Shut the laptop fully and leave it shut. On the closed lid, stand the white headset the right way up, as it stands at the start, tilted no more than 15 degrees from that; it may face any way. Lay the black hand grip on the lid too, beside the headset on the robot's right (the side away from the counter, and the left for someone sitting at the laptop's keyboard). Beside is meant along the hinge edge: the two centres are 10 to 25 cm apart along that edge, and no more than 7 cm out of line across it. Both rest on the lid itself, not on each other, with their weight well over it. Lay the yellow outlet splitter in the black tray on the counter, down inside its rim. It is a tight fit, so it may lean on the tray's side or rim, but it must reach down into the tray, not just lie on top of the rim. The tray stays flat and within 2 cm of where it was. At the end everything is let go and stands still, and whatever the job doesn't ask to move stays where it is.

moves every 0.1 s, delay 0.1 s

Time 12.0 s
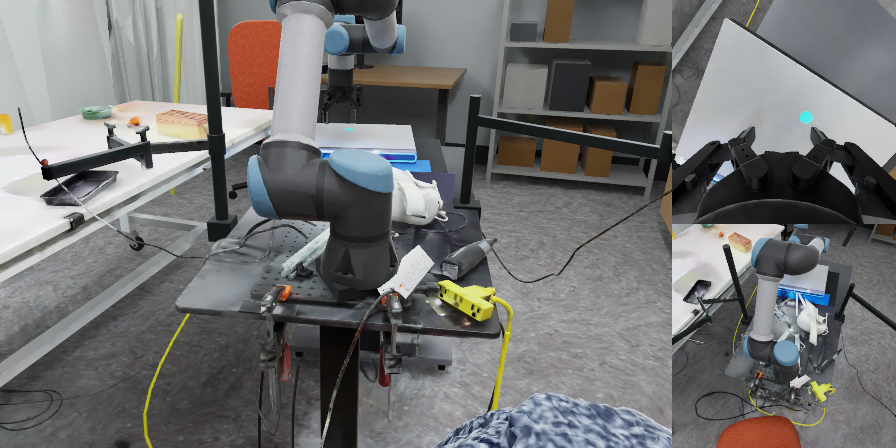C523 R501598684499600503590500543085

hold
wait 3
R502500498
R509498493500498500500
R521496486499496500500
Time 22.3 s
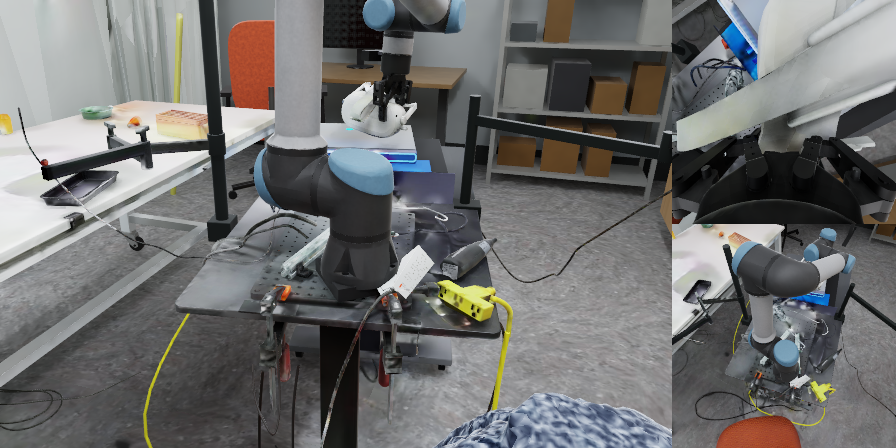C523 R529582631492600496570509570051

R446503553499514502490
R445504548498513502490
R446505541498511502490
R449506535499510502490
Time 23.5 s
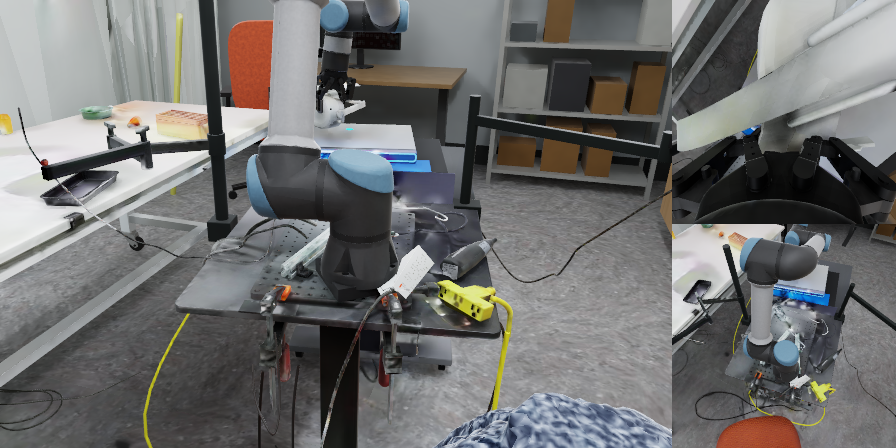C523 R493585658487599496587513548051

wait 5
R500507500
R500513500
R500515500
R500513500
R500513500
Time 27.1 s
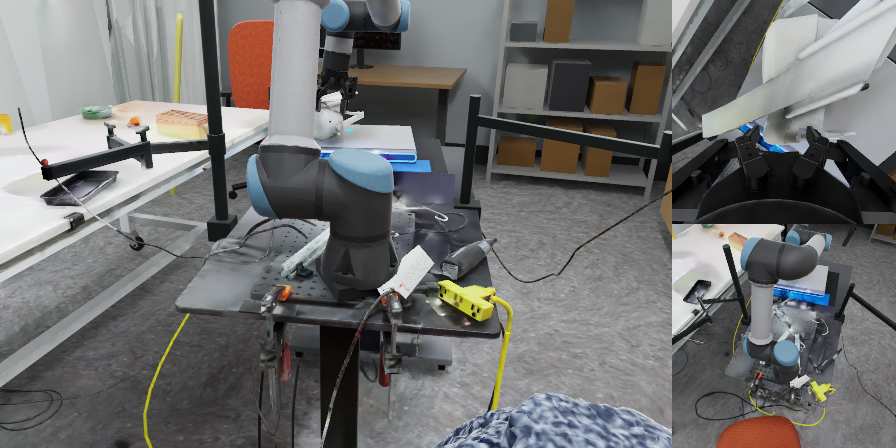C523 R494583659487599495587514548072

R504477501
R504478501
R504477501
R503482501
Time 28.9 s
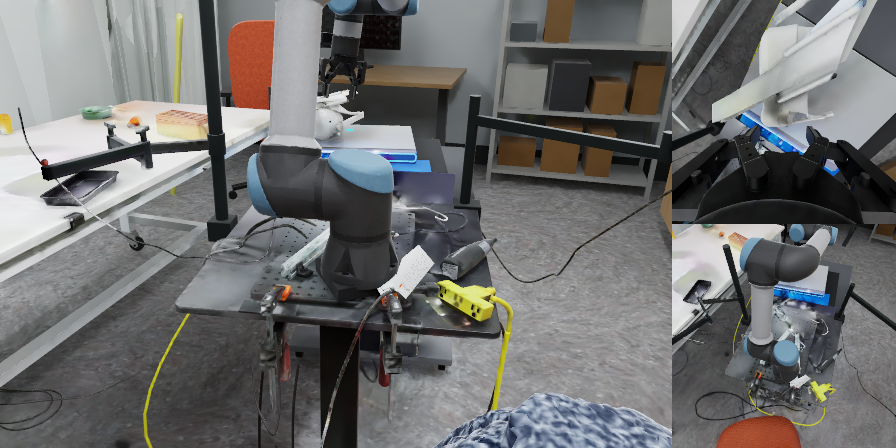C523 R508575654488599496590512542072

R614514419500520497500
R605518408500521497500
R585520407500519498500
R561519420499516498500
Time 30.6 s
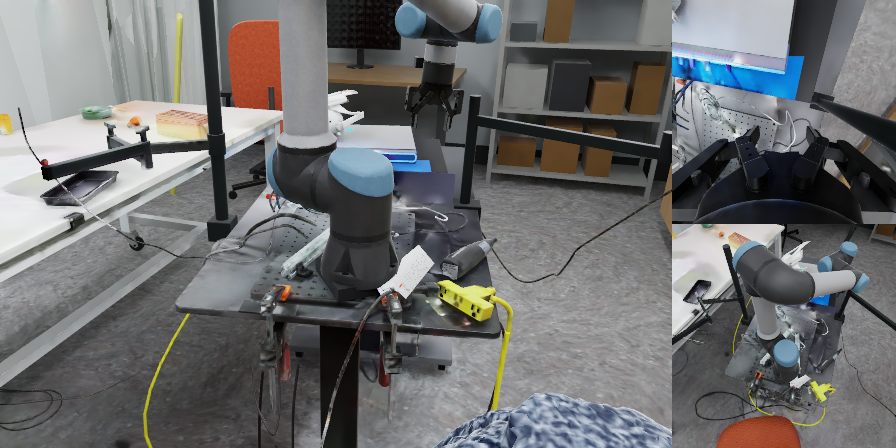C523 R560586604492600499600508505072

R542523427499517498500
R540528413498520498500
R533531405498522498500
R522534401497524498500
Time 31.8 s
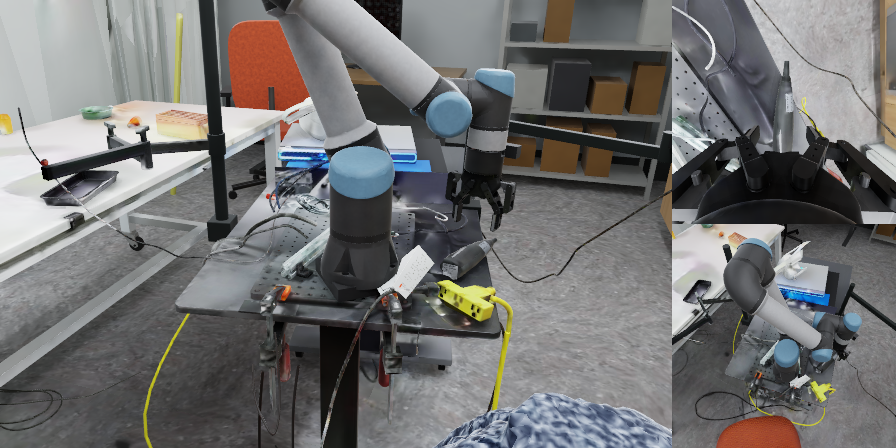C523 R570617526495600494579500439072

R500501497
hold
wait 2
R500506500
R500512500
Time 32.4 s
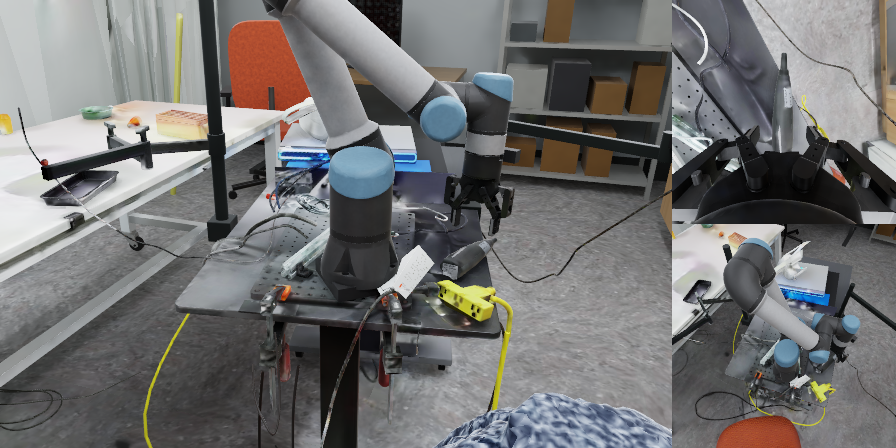C523 R570618525495600494579500438072

R499517500
R499517500
R498517500
R498517500
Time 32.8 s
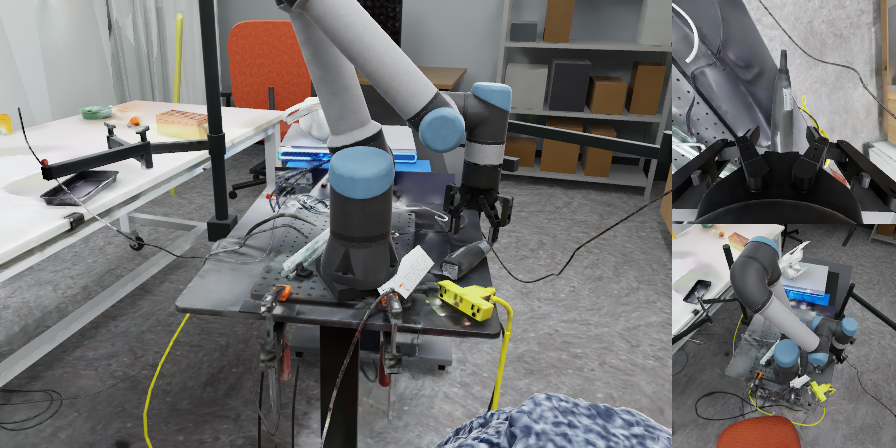C523 R569624525495600494579500438072

R498516500
R498516500
R498516499
R498514499
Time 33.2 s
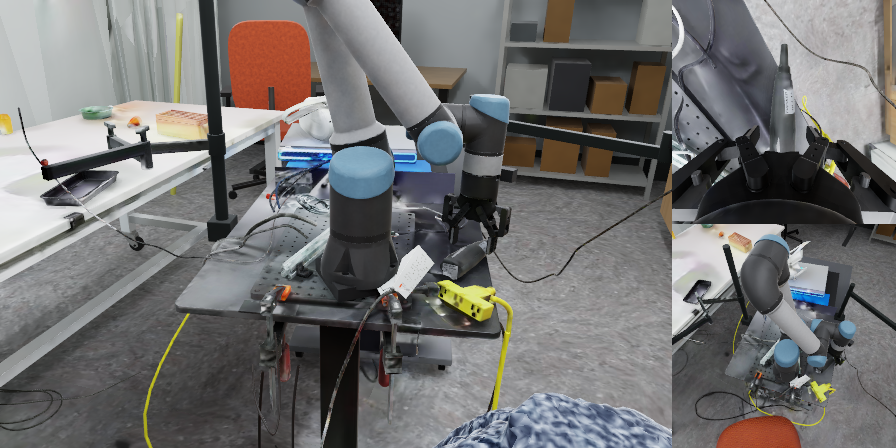C523 R569629525495600494579500438072

R498512499
R499508500
R499506500
R499503500500500500460
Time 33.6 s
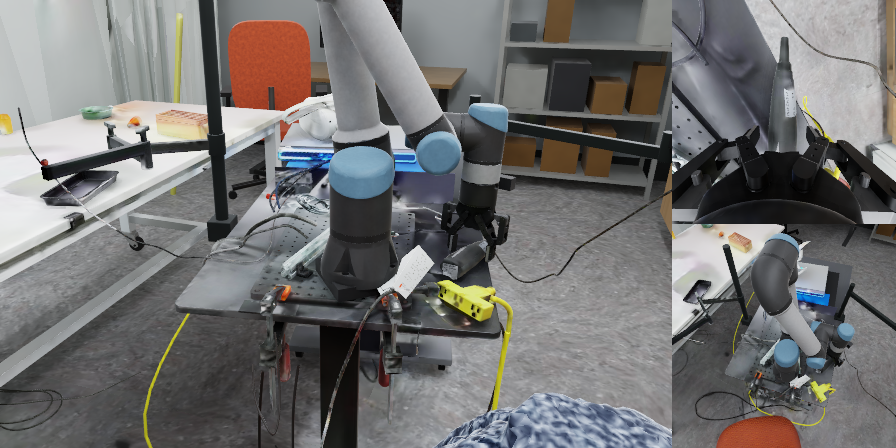C523 R569632525495600494579500438072

R499501500500500500460
R499499500500500500460
R499498499500500500460
R499498499500500500460
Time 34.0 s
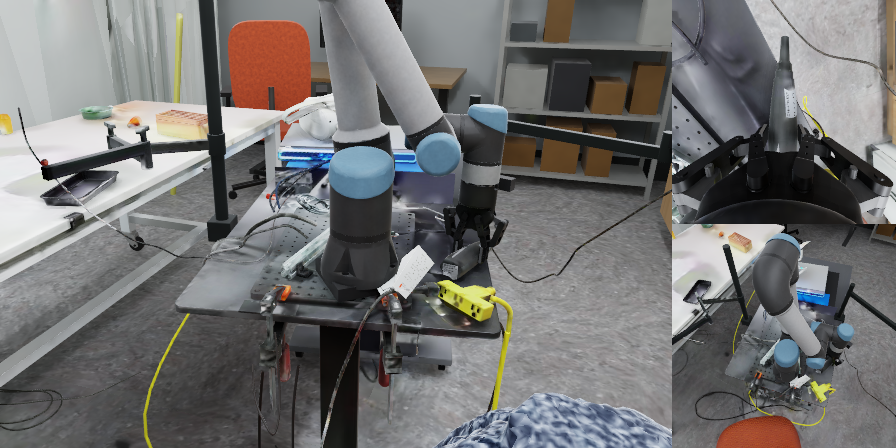C523 R569632525495600494579500438044

R500498500500500500460
R500493500500500500460
R500487500
R500483500
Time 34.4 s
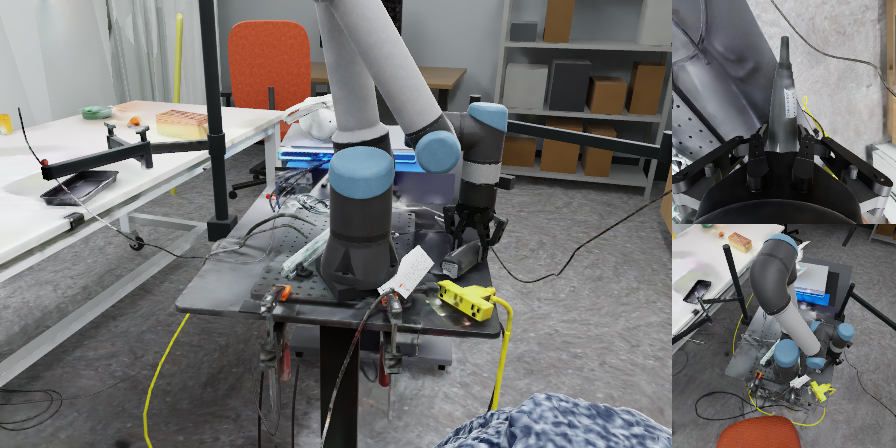C523 R568630525495600494579500438044

R501482500
R501483500
R501482500
R500483500
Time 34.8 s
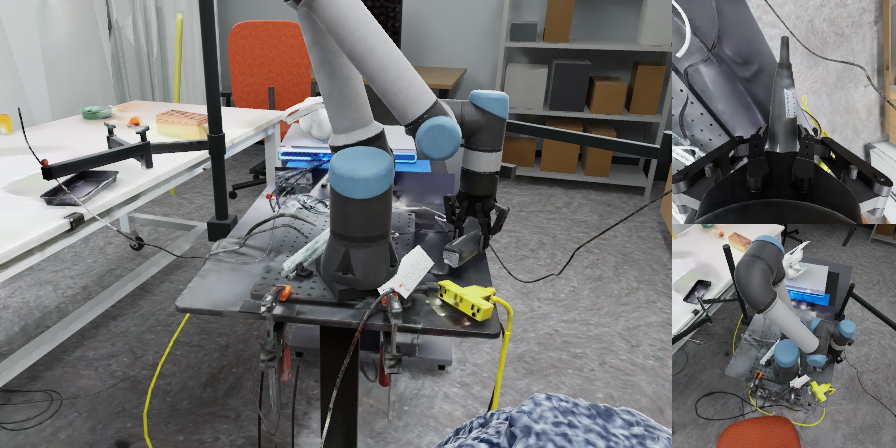C523 R568624525495600494579500438044

R501486500
R501493500
R501497500
hold
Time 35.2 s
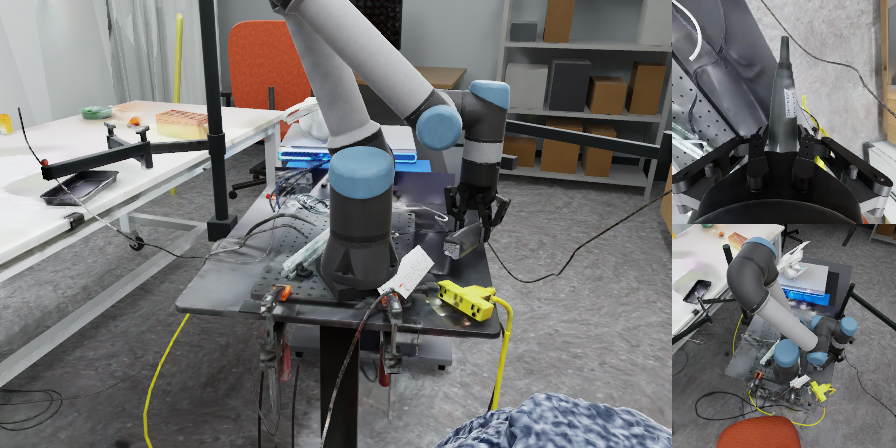C523 R569621525495600494579500438044

hold
hold
hold
R502496503
R507488513500497500490
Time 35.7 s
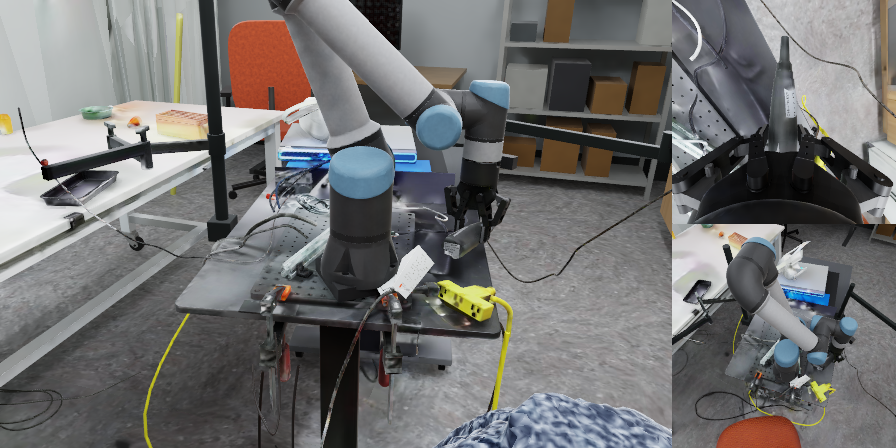C523 R569621525495600494579500438044

R512475527500493500490
R514461543501489500490
R510449557501487500490
R503441568501486500490
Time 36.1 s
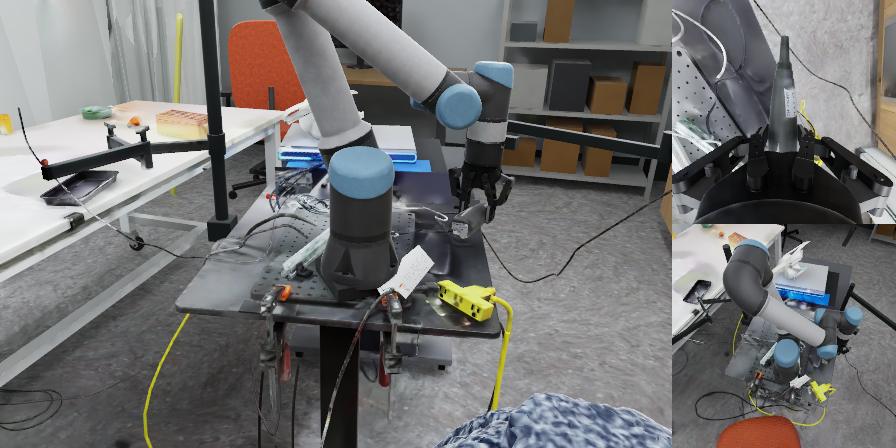C523 R573608538496600494585500448044

R492437575500486500490
R481435575500486500490
R472438570500486500490
R468445559500487500490
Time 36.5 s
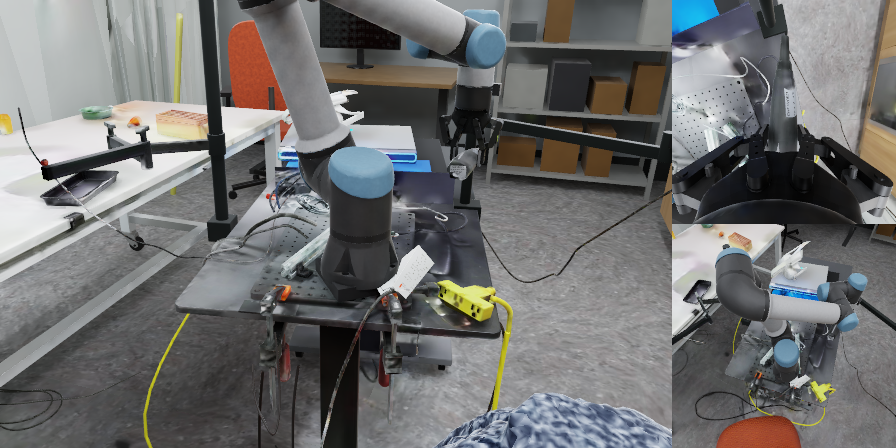C523 R568585565498600494593500464044

R469457545500490501490
R478472528500494501490
R489488512
R497498503
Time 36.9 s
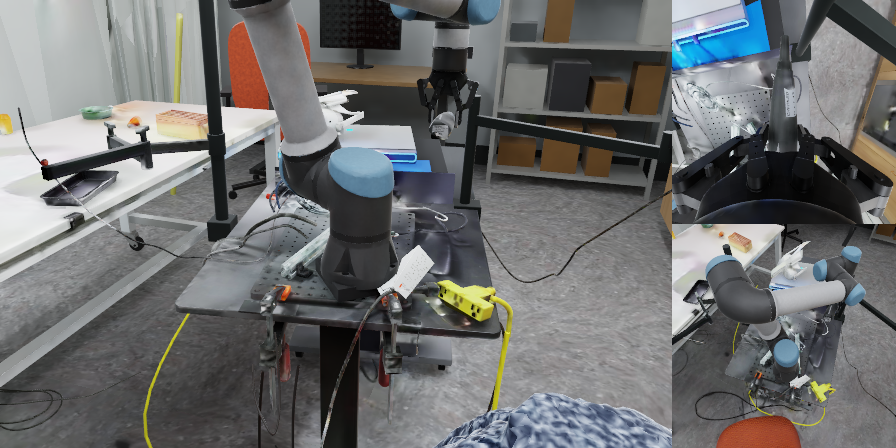C523 R559573577498600493596500473044

hold
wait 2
R501500506
R505496522500499500490
R510492545500497500490
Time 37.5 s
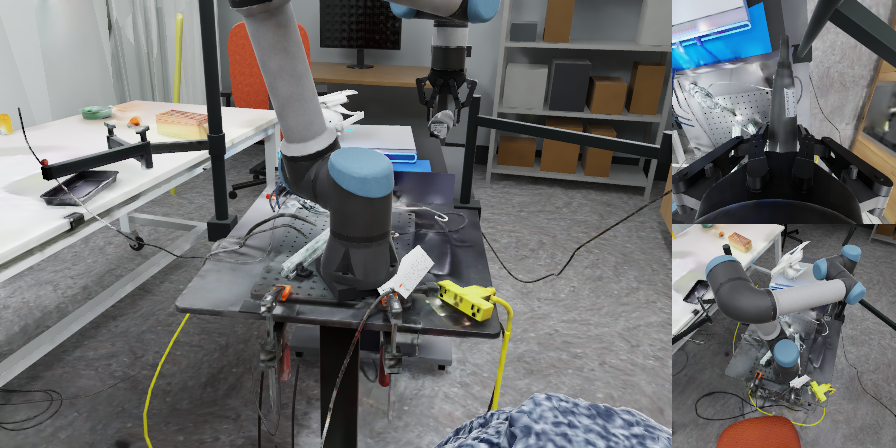C523 R560573579498600493596500473044

R512491571500495500490
R509495593500494500490
R501503612500493500490
R489514624500493500490
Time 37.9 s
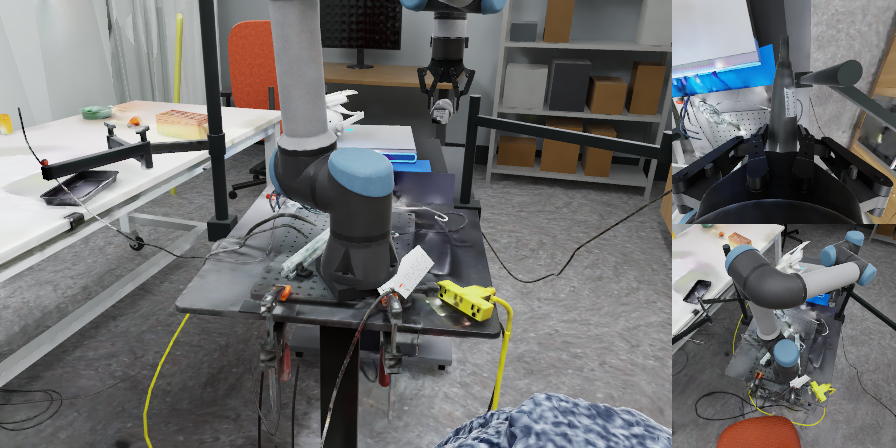C523 R563571609498600493598500479044

R474525628500492500490
R459535625500493500490
R449541613500493500490
R446542595500495500490
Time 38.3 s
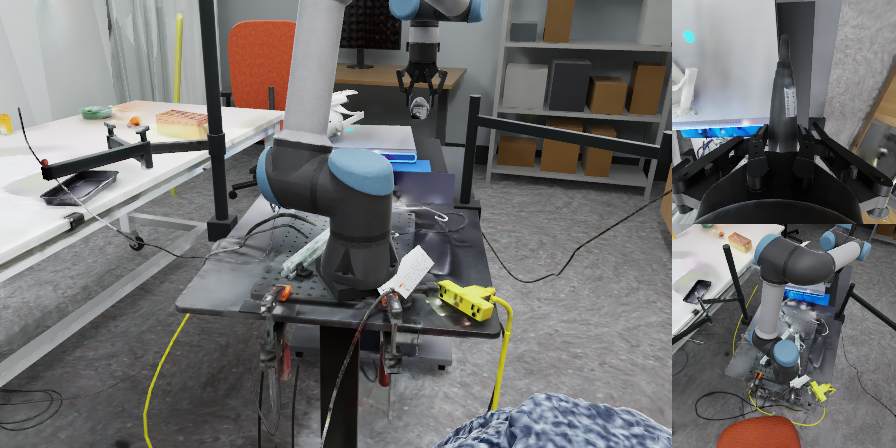C523 R550582654499600492599500488044

R452538571500495500490
R467526544
R485512519
R496503506
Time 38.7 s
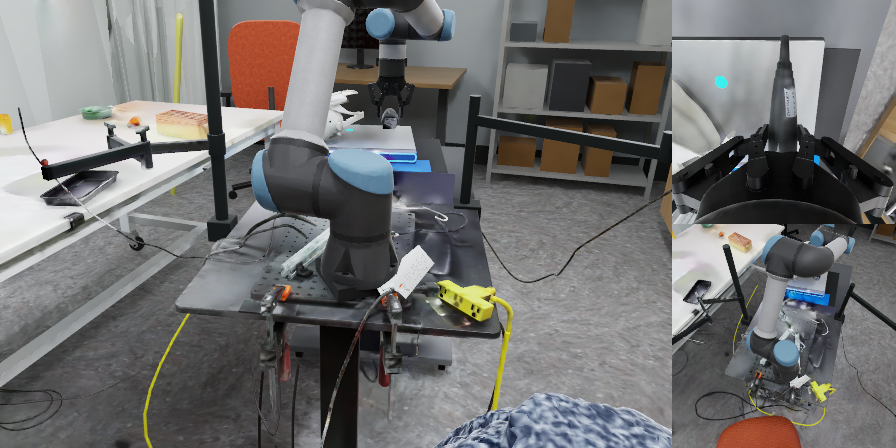C523 R537592673499600492600500493044

hold
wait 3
R500506500
R500512500
R500515500
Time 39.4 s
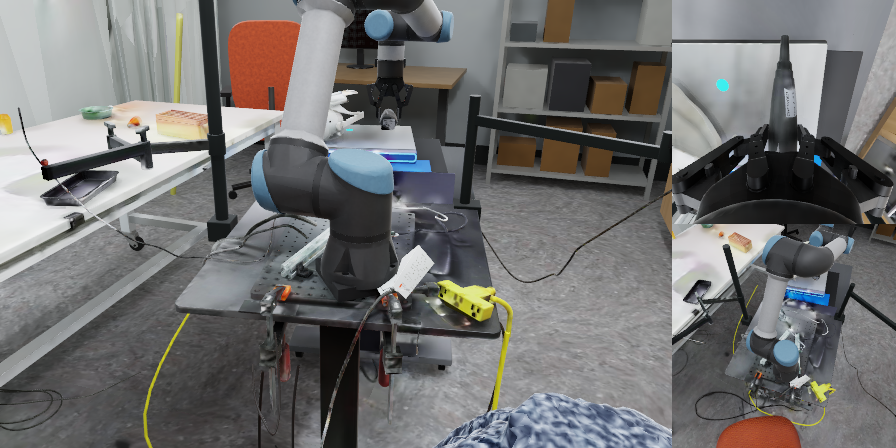C523 R537593673499600493600500493044

R500515500
R499514500
R499512499
R499510499
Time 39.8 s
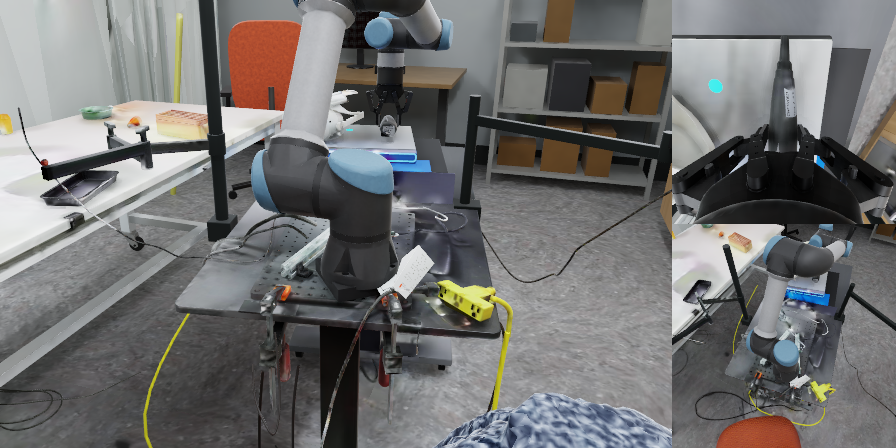C523 R537598673499600493600500493044

R500507499
R500506499
R500504499500500500528
R500503499500500500528
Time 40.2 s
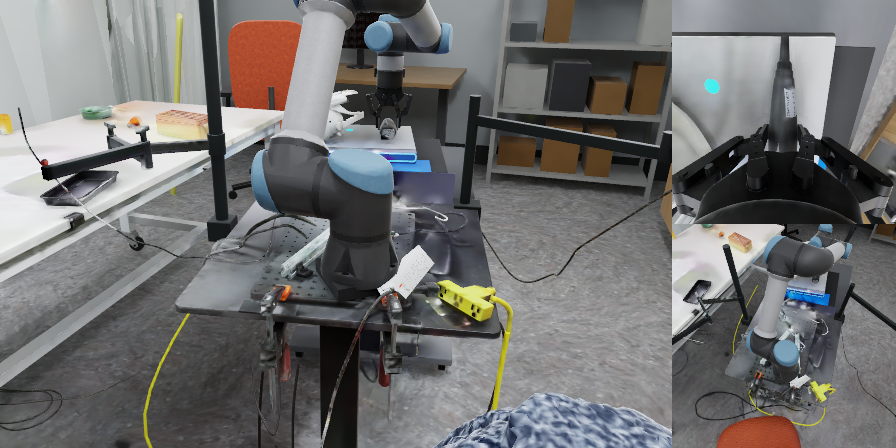C523 R537600673499600493600500493044

R500502499500500500528
R500501499500500500521
R500501499500500500510
hold
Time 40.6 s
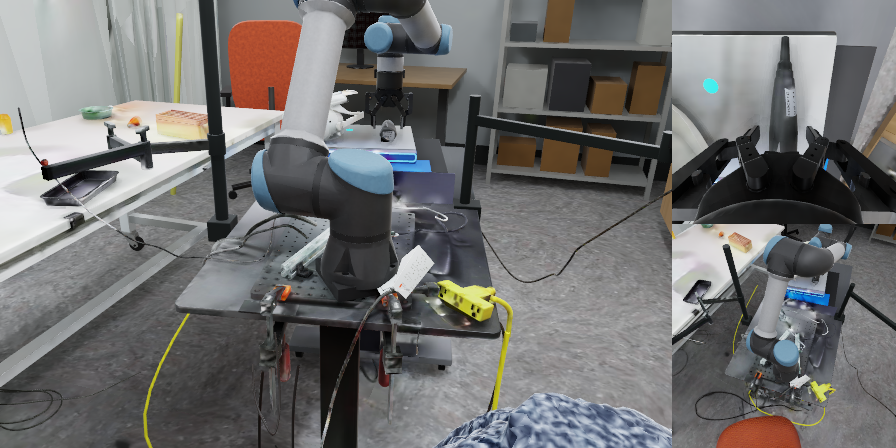C523 R537600673499600493600500493072

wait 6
R500493501
R500487501
R500482501
R500482501
R500481502
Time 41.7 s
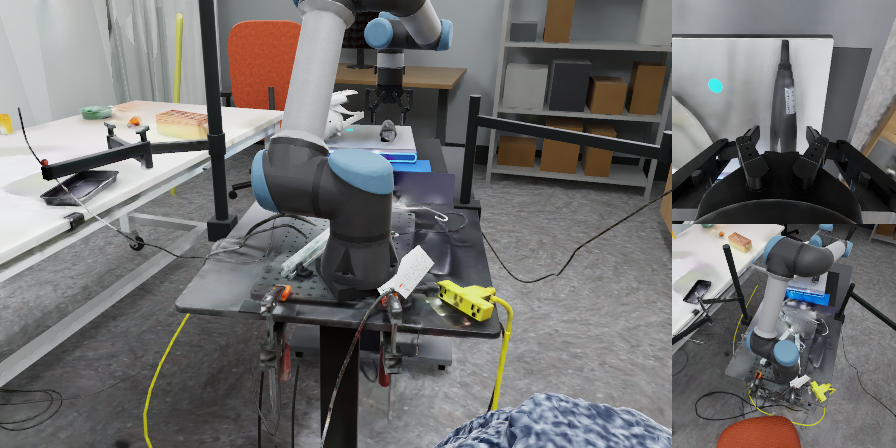C523 R537596673499600493600500493072

R500481502
R500480502
R500480502
R500486501
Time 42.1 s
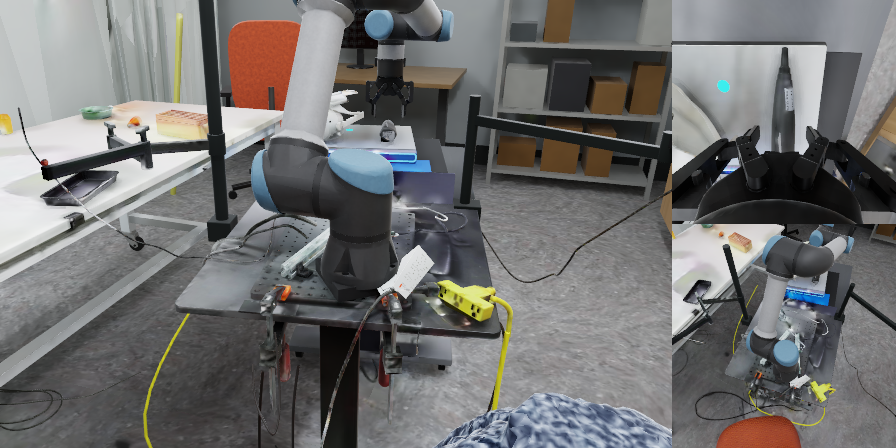C523 R537590674499600493600500493072

R500492501
R499496500
R499496501
R499497500
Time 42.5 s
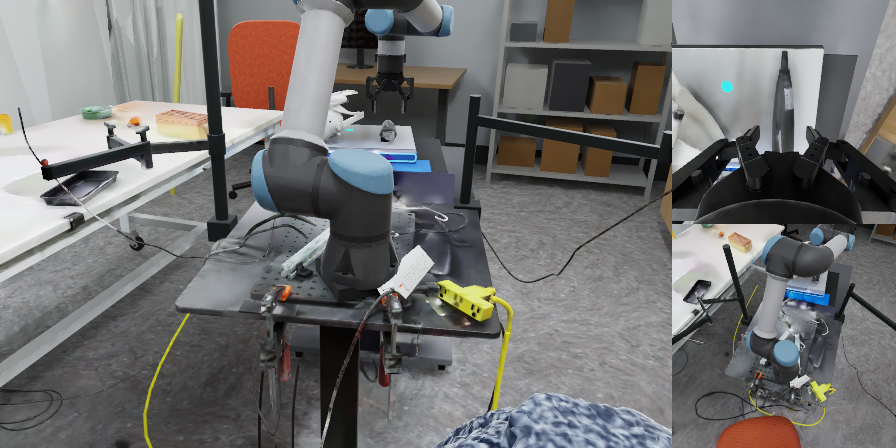C523 R537589674499600493600500493072

R500498500
hold
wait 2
R516486490499501500500
R554452463498505499500
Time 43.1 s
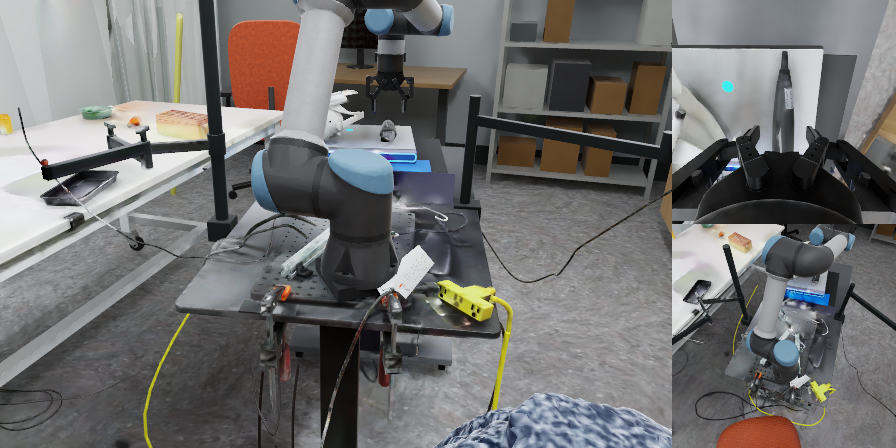C523 R538588673499600493600500493072

R594413424497510498500
R574430438498508498500
R570427422497508498500
R560431416497508498500
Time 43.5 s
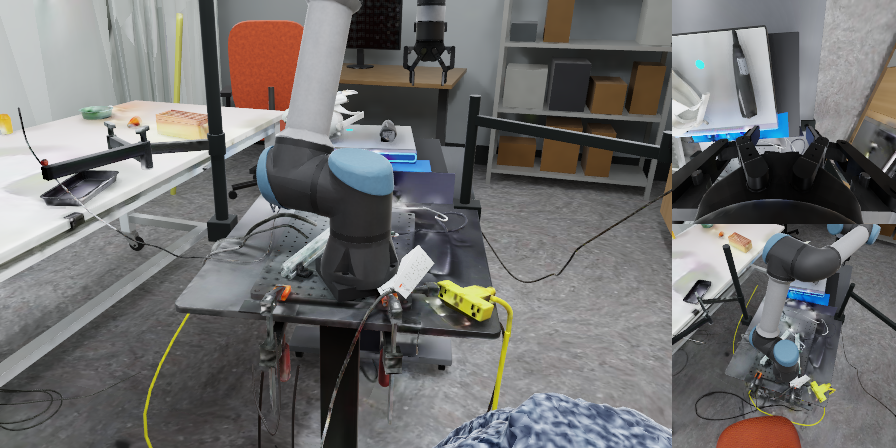C523 R563563652500599489599498483072

R552440425498508498500
R526466454499505499500
R509490484
R507493488
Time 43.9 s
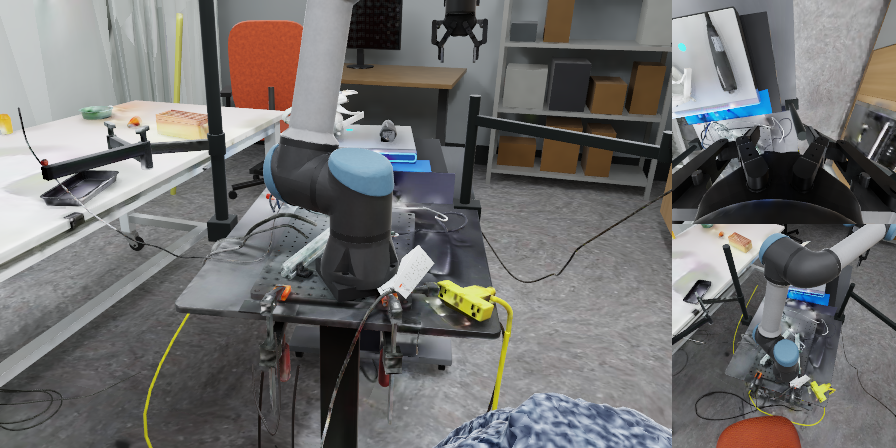C523 R578545629501599487597496475072

hold
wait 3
R505503496
R516509486499502500500
R532518469498504500500
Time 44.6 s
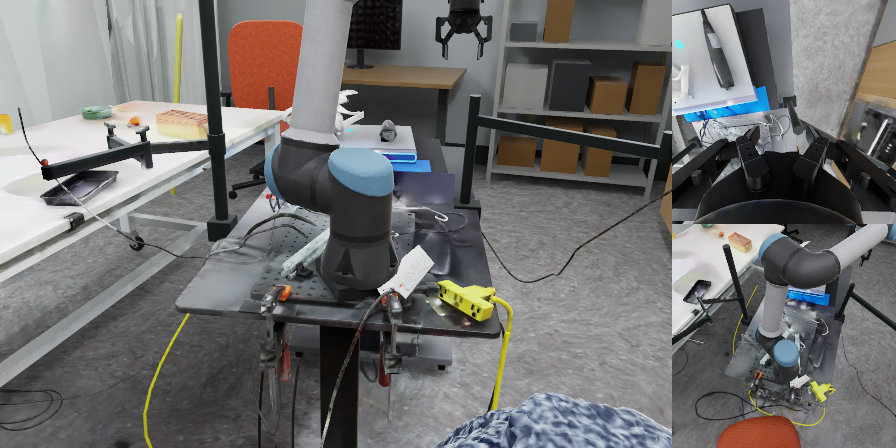C523 R580546628501599487597496475072

R546527450497507500500
R555535431496508500500
R559542413495510500500
R556548396495512500500
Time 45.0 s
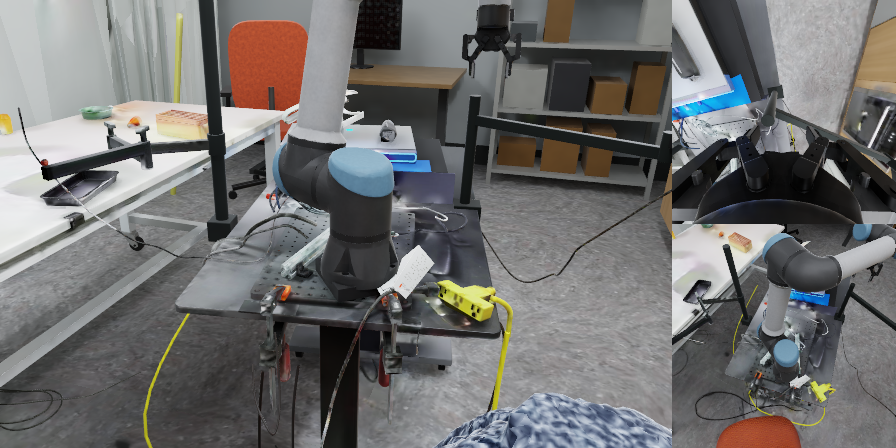C523 R598558606499598482594495466072

R549553381494514501500
R535557371494514502500
R519559365494515503500
R499560364494515503500
